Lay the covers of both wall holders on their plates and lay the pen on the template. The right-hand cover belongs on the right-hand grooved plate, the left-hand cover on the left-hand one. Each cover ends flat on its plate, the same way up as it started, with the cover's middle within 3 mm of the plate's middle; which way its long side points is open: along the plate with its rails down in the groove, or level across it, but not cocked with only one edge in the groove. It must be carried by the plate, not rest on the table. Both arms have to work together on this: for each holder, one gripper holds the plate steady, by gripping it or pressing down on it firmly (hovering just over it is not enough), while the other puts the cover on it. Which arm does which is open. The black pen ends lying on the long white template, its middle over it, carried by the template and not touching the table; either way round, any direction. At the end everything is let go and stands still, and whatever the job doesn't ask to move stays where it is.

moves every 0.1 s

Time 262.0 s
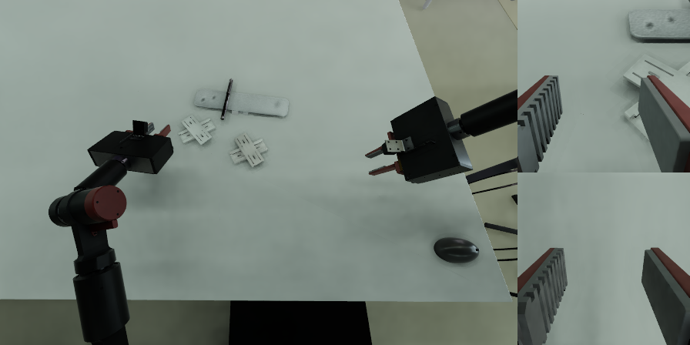C569 R568620302457590500499500600038e624584245 L433624331509550586599501489039e452607203

done
